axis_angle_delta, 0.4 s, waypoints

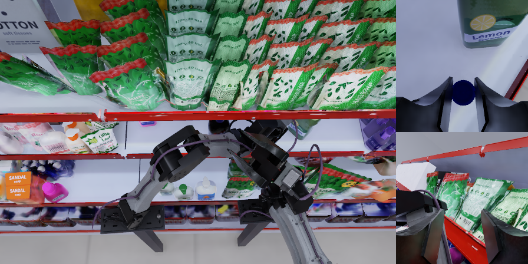R 88 -96 394, 17 65 74, 65 -64 42, 52. L 266 -282 56, 48 -74 -48, -85 -52 -4, 29. Camera -232 28 1178, 42 -3 -91, -7 -100 0

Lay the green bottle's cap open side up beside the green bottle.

right position: 0.0 0.0 0.0; rotation: 0.57 -0.04 -0.82 0.2; gripper: 5.2
left position: 1.0 -0.7 -3.8; rotation: 0.45 0.89 -0.11 3.2; gripper: 0.0
